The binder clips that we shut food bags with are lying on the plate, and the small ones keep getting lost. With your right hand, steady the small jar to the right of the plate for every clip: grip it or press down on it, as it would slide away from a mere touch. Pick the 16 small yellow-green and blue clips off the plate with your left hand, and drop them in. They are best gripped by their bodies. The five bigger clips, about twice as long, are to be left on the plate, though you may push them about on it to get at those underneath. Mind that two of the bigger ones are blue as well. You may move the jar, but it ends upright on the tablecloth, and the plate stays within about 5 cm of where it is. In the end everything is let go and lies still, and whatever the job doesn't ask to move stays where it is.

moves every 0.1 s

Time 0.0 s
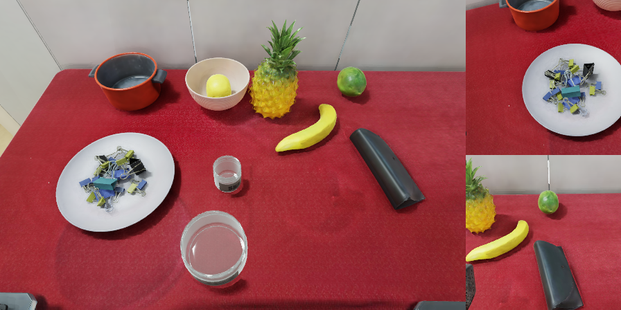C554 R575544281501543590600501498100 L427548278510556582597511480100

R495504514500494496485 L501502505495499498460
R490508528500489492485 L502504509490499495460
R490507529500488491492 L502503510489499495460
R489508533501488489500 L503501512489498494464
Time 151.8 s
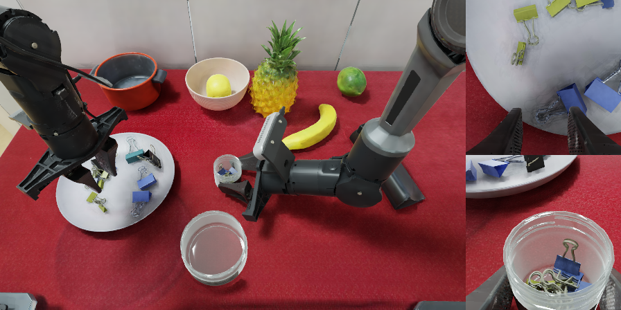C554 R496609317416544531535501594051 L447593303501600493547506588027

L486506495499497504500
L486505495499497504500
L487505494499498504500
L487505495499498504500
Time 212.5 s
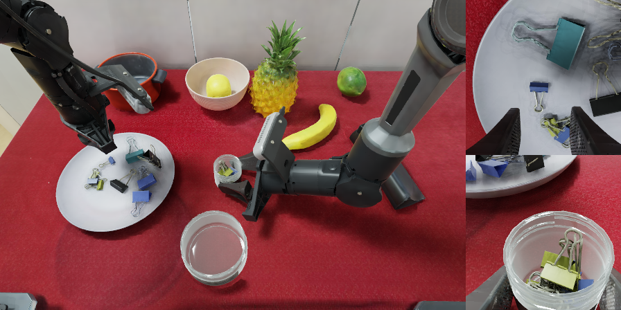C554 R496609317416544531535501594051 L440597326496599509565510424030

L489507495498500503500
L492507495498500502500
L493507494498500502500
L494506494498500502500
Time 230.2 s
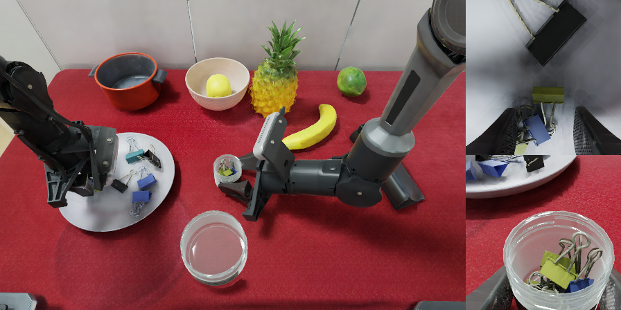C554 R496609317416544531535501594051 L432611312500600499516499401035

L508503501
L509503501
L508503502
L505502502
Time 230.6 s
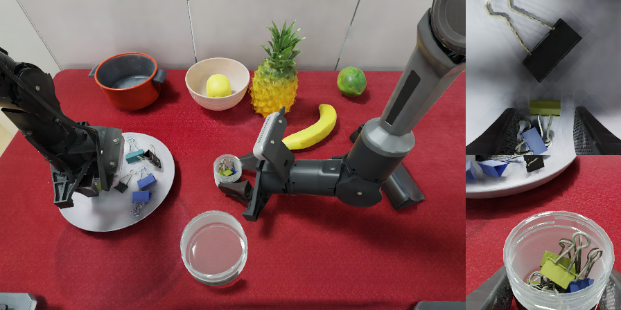C554 R496609317416544531535501594051 L434611311500600499516499401035

L503502502
L502502502
L501502501
L501502501
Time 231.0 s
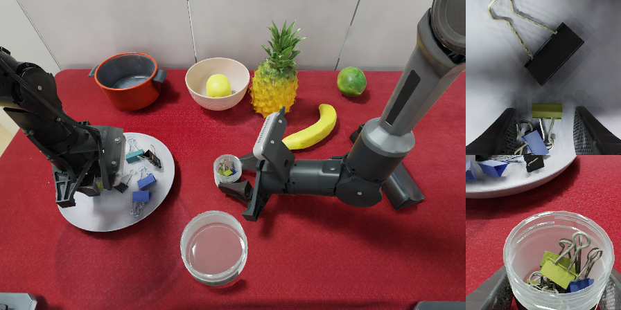C554 R496609317416544531535501594051 L435611312500600499516499401035

L501502501
hold
hold
hold
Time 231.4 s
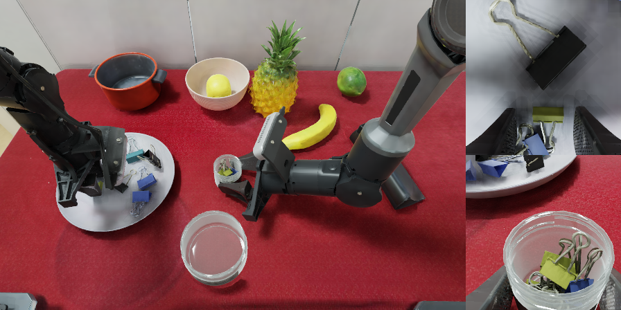C554 R496609317416544531535501594051 L435612312500600499517499401035

hold
L500501500500500500495
L500502500500500500495
L500502500500500500490
L500501500500500500490
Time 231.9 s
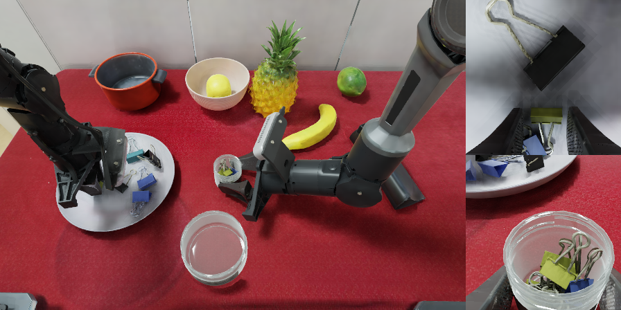C554 R496609317416544531535501594051 L435612312500600498517498401024

L500500501501500500490
L500500501501500500490
L500500501501500500491
L500500501501500500492
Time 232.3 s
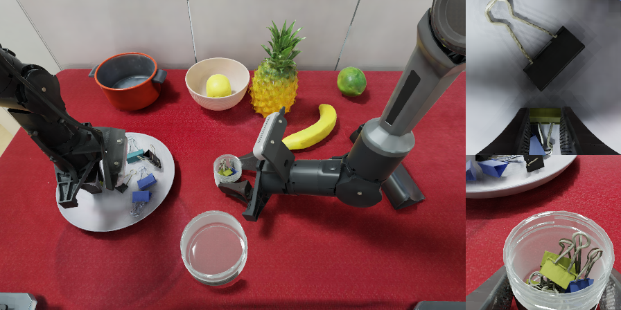C554 R496609317416544531535501594051 L435612312500600498517498401018

L500500500500500500495
L500500500500500500495
L500500499500500500505
hold
